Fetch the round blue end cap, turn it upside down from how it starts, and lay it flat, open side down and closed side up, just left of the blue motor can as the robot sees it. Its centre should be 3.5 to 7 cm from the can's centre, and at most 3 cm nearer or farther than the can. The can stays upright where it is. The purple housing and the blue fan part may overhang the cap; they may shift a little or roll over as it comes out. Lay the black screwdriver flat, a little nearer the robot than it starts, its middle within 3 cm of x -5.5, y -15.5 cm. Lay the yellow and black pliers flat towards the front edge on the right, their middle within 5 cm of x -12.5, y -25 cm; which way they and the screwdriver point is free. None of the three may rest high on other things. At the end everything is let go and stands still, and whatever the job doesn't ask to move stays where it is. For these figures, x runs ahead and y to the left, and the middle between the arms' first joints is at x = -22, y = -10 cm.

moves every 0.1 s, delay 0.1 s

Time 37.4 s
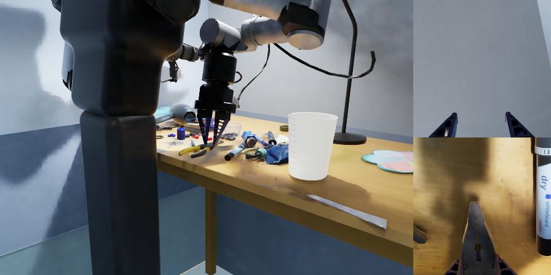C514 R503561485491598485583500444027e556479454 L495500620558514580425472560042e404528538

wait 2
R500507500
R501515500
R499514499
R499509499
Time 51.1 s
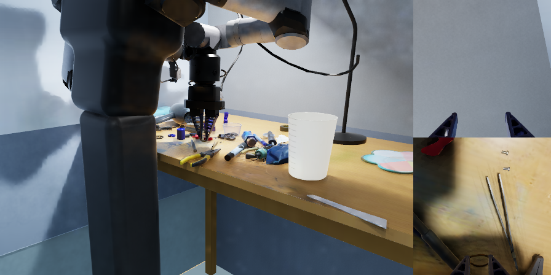C514 R498563505500600500591500459017e552479473 L495500620558514580425472560042e404528538

R501502499
hold
hold
R500504500
R500507500
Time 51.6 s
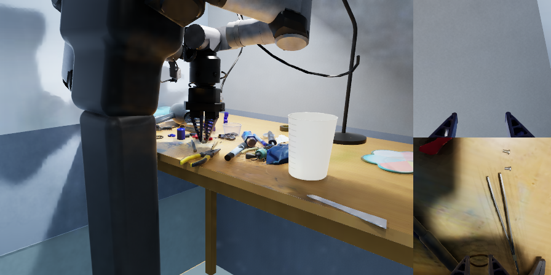C514 R499564505500600500591500459017e552480473 L495500620558514580425472560042e404528538

R500508499
R499508500
R499504500500500500514
R499501500500500500507
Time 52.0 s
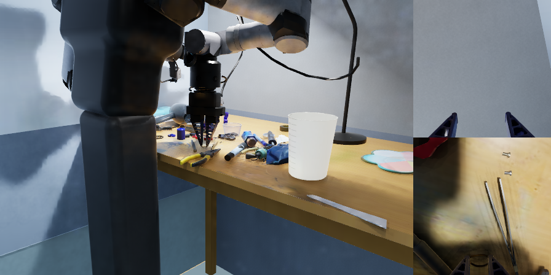C514 R499567505500600500591500459022e551481472 L495500620558514580425472560042e404528538

hold
hold
hold
hold
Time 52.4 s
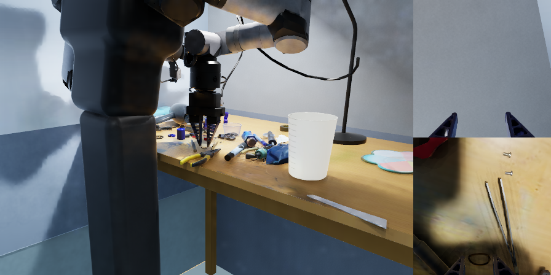C514 R499567505500600500591500459025e551480472 L495500620558514580425472560042e404528538

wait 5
R500492500
R500484500
R503471503
R504461504
R509456510501500499525
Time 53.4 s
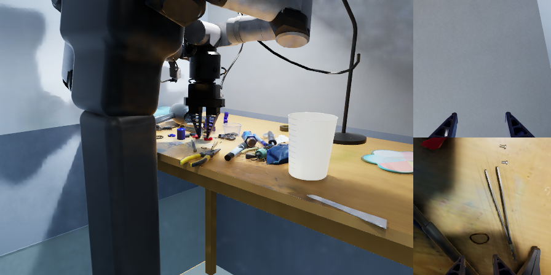C514 R499556505500600499591500459025e553475473 L495500620558514580425472560042e404528538

R513455513501500500526
R512465513502500500524
R509475511501500499512
R504488505500500499506
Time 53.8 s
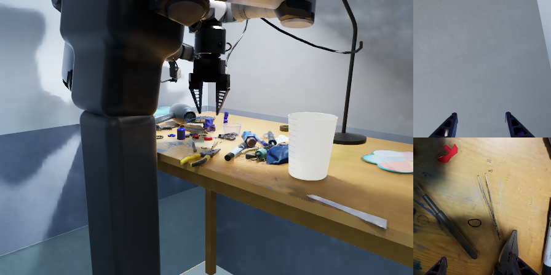C514 R502541508500600499591500460058e554466473 L495500620558514580425472560042e404528538

R503496503
hold
hold
hold
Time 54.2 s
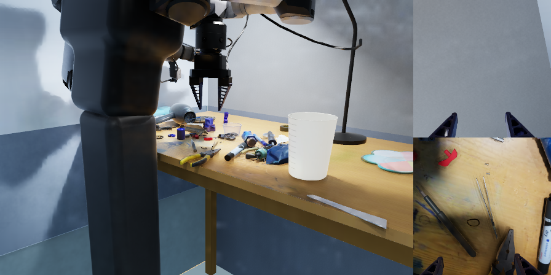C514 R503541509500600500591500459059e554465474 L495500620558514580425472560042e404528538

hold
hold
hold
hold
